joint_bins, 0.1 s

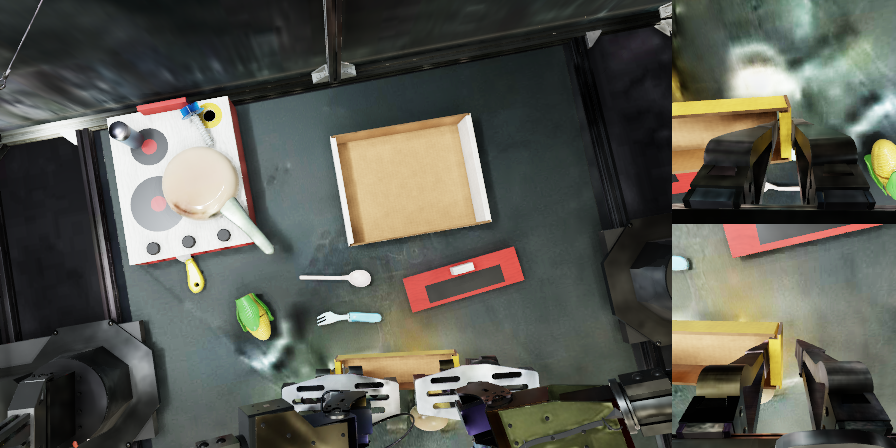R joints 9 13 11 1 70 -75, -56 -94 98, 0 -7 -100, -11 -99 7, 18. L joints -7 14 14 0 60 90, -42 80 74, 0 -3 -100, 13 99 -3, 7. Camera 131 54 767, 7 -2 -100, -19 -98 0

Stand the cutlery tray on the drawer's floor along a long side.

126 121 132 128 131 127 66 135 129 123 128 132 134 0
